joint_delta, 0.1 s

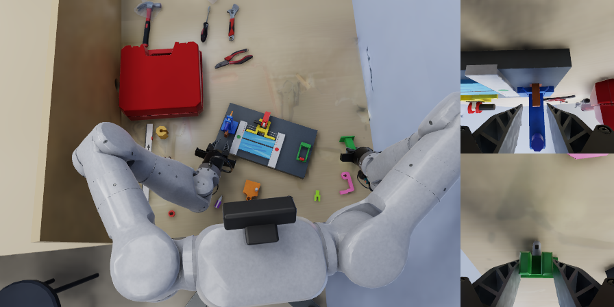R joints 25 -45 -112 -110 -45 40 -2, 314 -427 33, 58 -3 -81, 5 100 0, 26. L joints 11 -64 58 -113 98 39 -62, 382 37 60, 79 -36 -49, 43 90 2, 24. Camera 22 50 1057, 30 -3 -95, -10 -99 0

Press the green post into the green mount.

R500501500501500501500474 L499501502500501500501502
